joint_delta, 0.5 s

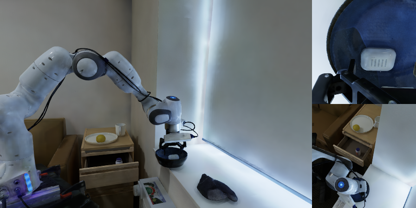R joints -45 44 17 -96 4 147 -80, 636 -327 287, 23 12 -97, -66 75 -6, 89. Camera -203 -854 715, 78 61 -14, 62 -79 1

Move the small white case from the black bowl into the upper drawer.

R506525497506501522510499
